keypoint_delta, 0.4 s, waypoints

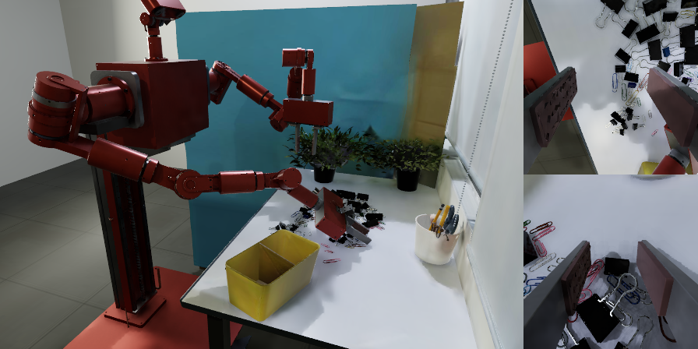R 306 525 915, 83 56 -3, -14 15 -98, 36. L 152 334 1165, 0 100 -1, 85 0 -53, 54. Camera 544, 0 34 94, 100 0 0

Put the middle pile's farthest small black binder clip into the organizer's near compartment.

R502503500499500494501498505 L500500500496500503504500498
